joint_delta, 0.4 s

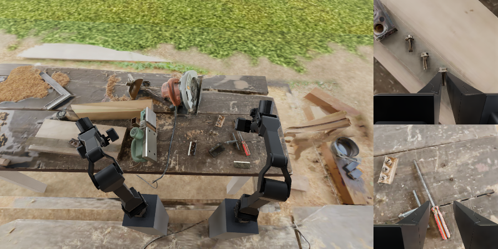R joints -9 91 70 -42 0 0, 380 -289 135, 46 -7 -88, -16 -99 -1, 30. L joints 40 95 59 -30 0 0, 288 471 60, 31 26 -91, 65 -76 1, 4. Camera -134 17 965, 53 2 -85, 5 -100 1

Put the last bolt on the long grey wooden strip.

R500500500500500500501 L501504494509501501516
